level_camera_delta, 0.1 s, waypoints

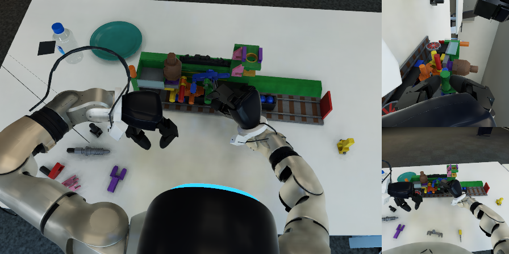R 50 575 366, -82 24 51, -22 -97 9, 14, tips -14 70 130, -14 91 128, -51 38 63. L -77 552 232, 14 94 -31, 99 -15 -1, 20, tips 4 65 126, 5 93 131, 43 37 57. Camera 699, 0 90 44, 100 0 0

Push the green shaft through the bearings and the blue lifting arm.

R500500500501501499486t500500500i500501500 L493498483484509510506t500500500i500500500
